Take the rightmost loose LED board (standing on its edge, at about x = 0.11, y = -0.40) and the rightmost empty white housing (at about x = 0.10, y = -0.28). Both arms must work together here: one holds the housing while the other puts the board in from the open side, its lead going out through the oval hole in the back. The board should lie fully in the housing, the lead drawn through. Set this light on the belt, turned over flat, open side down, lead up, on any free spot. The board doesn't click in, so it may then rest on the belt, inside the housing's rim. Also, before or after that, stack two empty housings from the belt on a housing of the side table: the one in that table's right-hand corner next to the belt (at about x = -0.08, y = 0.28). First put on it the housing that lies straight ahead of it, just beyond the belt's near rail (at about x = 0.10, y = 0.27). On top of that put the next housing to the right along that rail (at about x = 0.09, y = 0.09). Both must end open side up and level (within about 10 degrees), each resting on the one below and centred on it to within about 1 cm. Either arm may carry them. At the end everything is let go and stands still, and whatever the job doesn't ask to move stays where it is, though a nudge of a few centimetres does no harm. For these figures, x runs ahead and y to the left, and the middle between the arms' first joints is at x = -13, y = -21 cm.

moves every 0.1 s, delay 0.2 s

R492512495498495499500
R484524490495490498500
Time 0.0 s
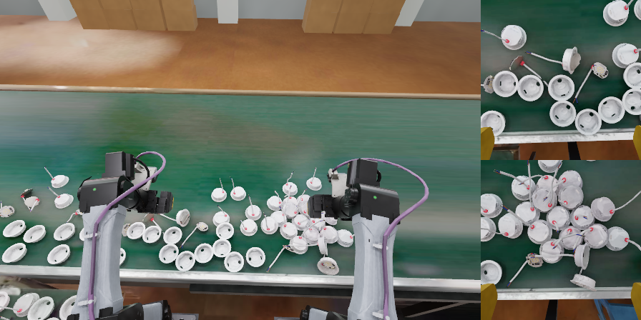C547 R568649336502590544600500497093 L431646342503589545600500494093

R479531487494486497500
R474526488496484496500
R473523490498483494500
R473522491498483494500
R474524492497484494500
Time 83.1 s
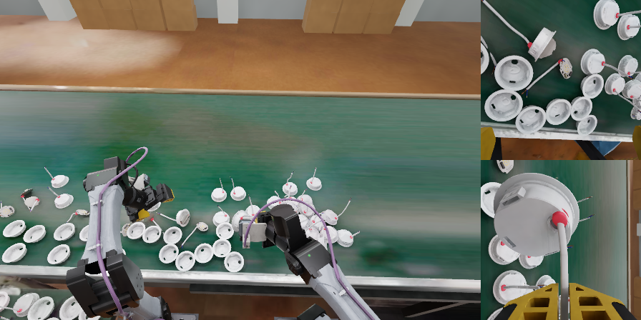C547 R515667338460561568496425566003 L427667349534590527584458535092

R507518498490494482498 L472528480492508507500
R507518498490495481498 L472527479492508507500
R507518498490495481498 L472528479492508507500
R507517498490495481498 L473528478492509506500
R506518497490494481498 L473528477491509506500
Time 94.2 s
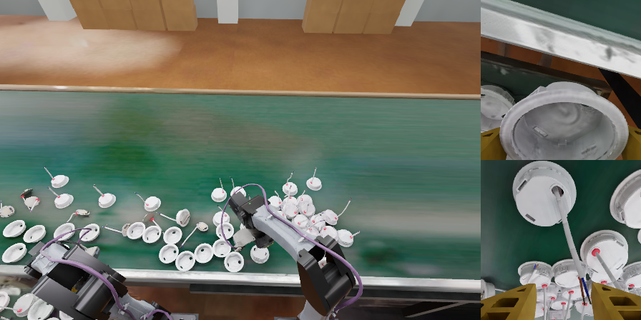C547 R526696336526596514462497593035 L375709297503600497597498525072

R514474497503517516500 L491505472502505504490
R511479496502514514500 L491503481502505505490
R512480496502514514500 L491502489502504505490
R510482495502513514500 L491500495502504505490
R510483495502513514500 L492500496502503505490
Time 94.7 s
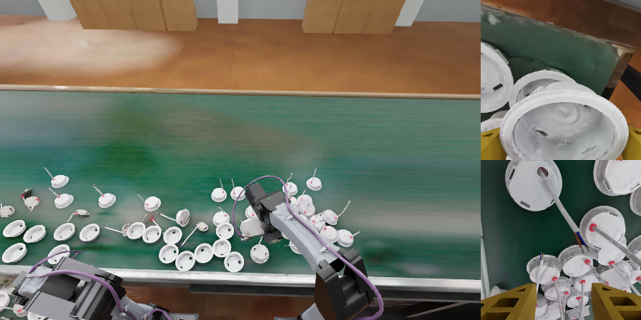C547 R531690337515598515480488597035 L375713286505600497597496523072

R509483495503512513500 L494499497501502504490
R507484496502510512500 L495497498501501503490
R506486496502509511500 L494496499501501503490
R505487497502508511500 L495496499501500503490
R504487497502507510500 L495496499501500503490
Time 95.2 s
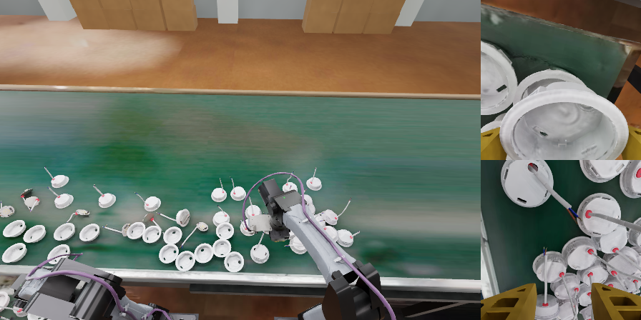C547 R536686336507598516495484599035 L374714285503600497598497521072

R504487497502507510500 L495496499501500503490
R504487497502508510500 L495496499501500503490
R503488497502506509500 L495496499501500503490
R500490497502504507500 L495496499501500503490
R498492496502503506500 L496496499
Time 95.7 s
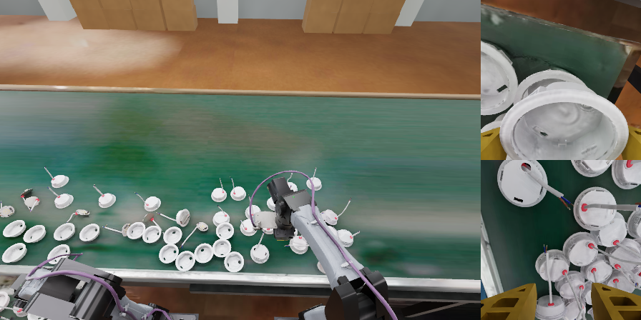C547 R538684336502598518503482598035 L374714285503600497598498521072

R498493496501502505500 L497496500
R498492497502502505500 L497496500
R498491498502502505500 L498496500
R498491498502502505500 L498496500
R498491498502502505500 L498496500
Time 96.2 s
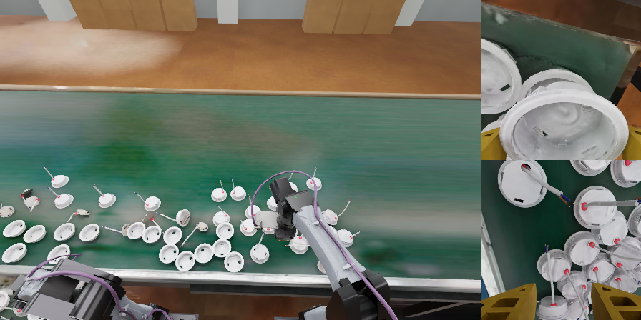C547 R538684336501598517504483598035 L373714285502600498598498521072

R498491498502502505500 L498496500
R498491498502502505500 L498496500
R499492498502501504500 L498497500
R499495499501501503500 L498498501
R499498500 L499499501
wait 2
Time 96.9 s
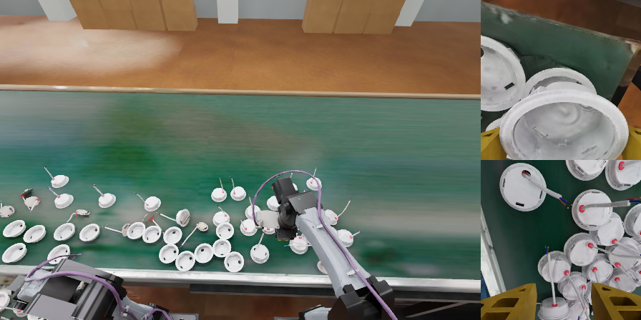C547 R538682335497598519506481598035 L373713285501600498598500521072

hold
L499504497
L498508494
L497510493
L499510495
L500512497
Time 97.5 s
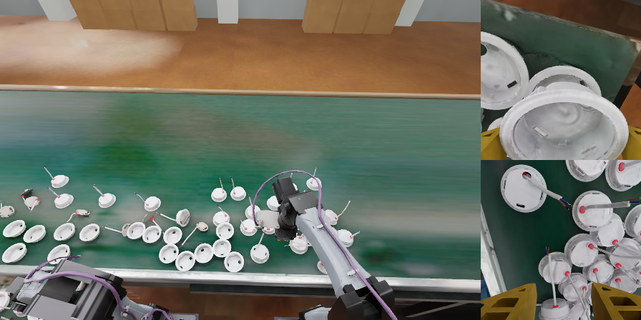C547 R538682335497598519507481598035 L372713283500600498598501522072

L501514498
L502516497
L502515498500501497490
L503515498500501497490
L503514499500501497490
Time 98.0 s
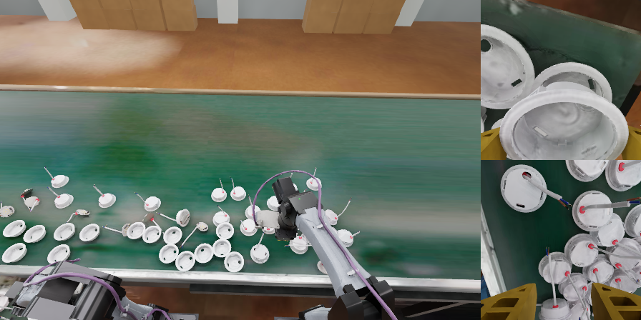C547 R538682335497598519507481598035 L371715282498600499598502521072

L503513500500500497490
L503511500500500497490
L504510500500500496490
L504509500500500496490
L505509500500500496490
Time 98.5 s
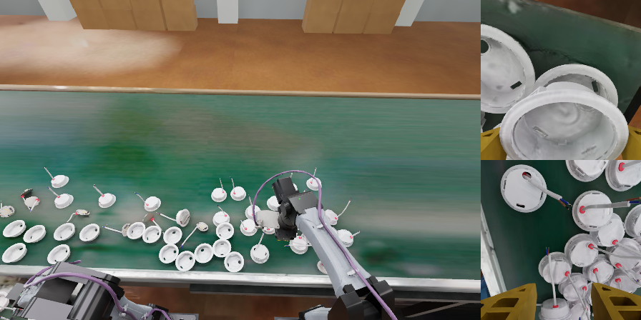C547 R538682335497598519507481598035 L370717282497600499598503520072

L505509500500500496490
L504509500500500496490
L505509500500500496490
L504509500500500496490
L504509500500500496490
L504509500500500496490
L504508500500500497490
L504508500500500497490
L504507500
L503506500
L504506500
L504506500
L504506500
L504506500
L503506500
L503505500
L502503500
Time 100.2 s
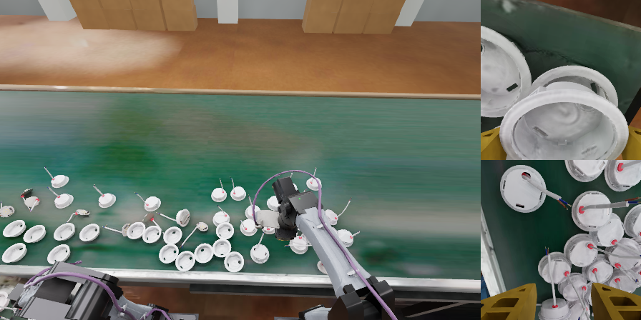C547 R538682335497598519507481598035 L371718282499600499598501520072

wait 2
L503505500500500497490
L505510500499499495490
L504509500499500495490
L502505500
L501501500500500499490
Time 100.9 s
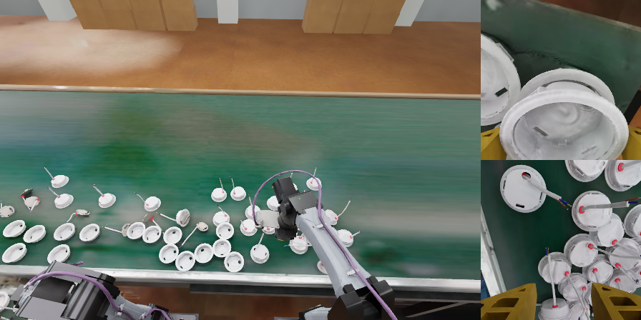C547 R538682335497598519507481598035 L372720282502600498598498520072

L500499500500499500490
L500499500500500500522
L500499500500500500522
L500499500500500500516
hold
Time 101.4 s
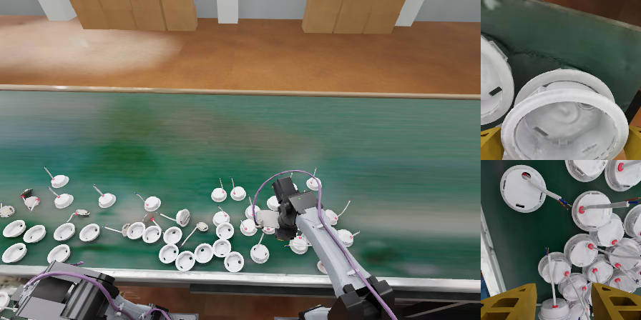C547 R538682335497598519507481598035 L372720282502600498598498520092

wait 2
L502485501
L503470503500499500500
L515461512500496500500
L524454522500494501500
L535463529500492500500
L541474531500490498500
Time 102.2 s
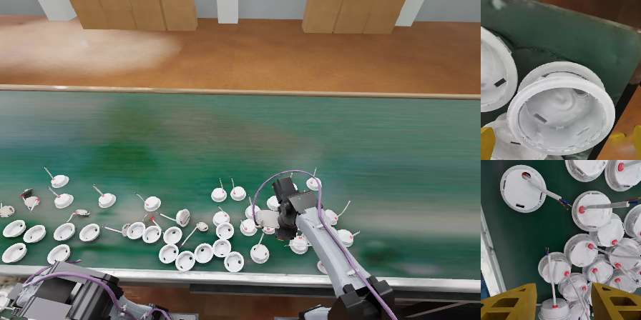C547 R538682335497598519507481598035 L374713284500600499598500521092

L545484528499488496500
L538492518498488495500
L537492517498488496500
L537492519499487497500
L542491524499488498500
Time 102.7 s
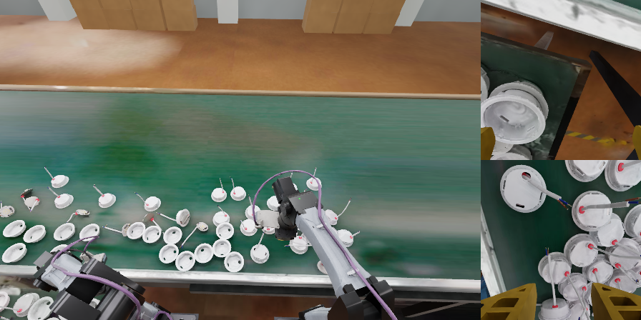C547 R538682335497598519507481598035 L385706295499600499596501528092

L534492518499489498500
L533493517499488498500
L535494518498487498500
L541494522498487498500
L532494515498488499500
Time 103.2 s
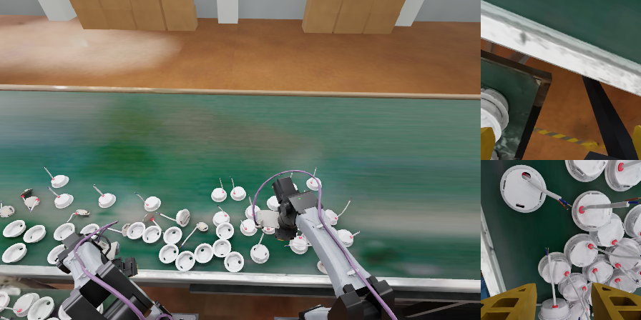C547 R538682335497598519507481598035 L397705305500600500594500534092

L531495514498486499500
L533495516498486499500
L538495522498487500500
L529495515498488500500
L527496516499486500500
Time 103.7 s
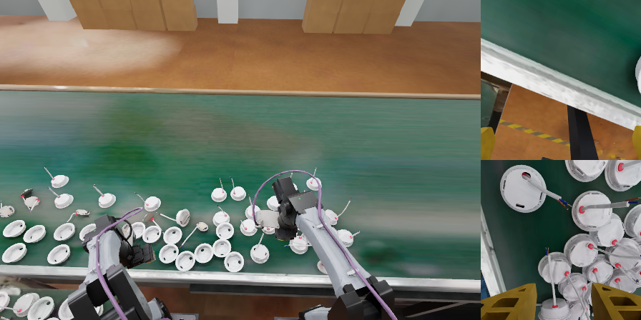C547 R538682335497598519507481598035 L411704315501600500591500541092

L527497519499486500500
L530497523499487501500
L524497522499488501500
L517498521501488502500
L513500519502490502500
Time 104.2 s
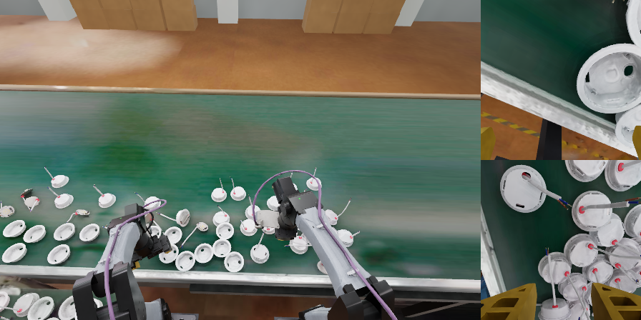C547 R538682335497598519507481598035 L423705321502600497587500549092

L511501519502492502500
L509501519503493502500
L507500519503494502500
L506499518504495503500
L504497517504496503500
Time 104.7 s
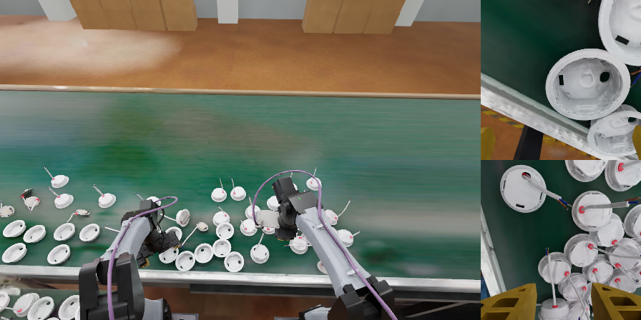C547 R538682335497598519507481598035 L428707324502600495583501555092

L502499516504496502500
L501501514504497502500
L501502514504497502500
L501501512504498502500
L501500510503498502500
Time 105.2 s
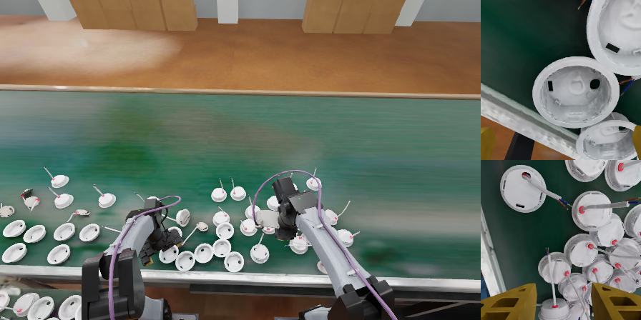C547 R538682335497598519507481598035 L429709327502600496582501558092

L501499507
L501499506
L501499506
L501499505
L501499505
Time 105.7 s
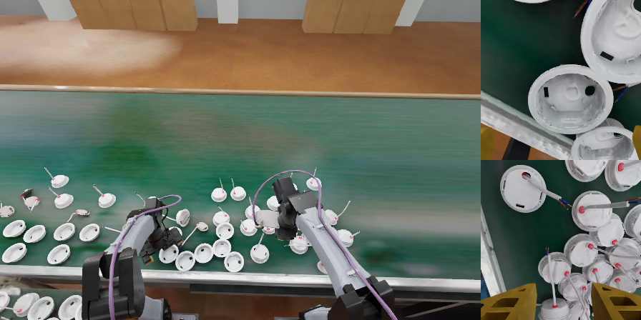C547 R538682335497598519507481598035 L429709328501600498581500559092

L501499505
L501499505
L501499505
L501499505
L499499504
L499499503
L499499503
L499499503
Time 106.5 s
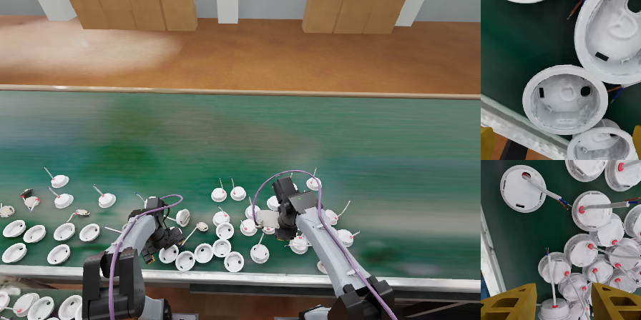C547 R538682335497598519507481598035 L430709328501600498581500559092

L499499502
L499499502
L499498502
L499498502
L499498502
L499498502
L499498502
L499498502
L499498502
L499498502
L499507502500505501500
L499513502500508501500
L499517501500510501500
L499518499500508501500
L499518496499506501500
L499518494499505500500
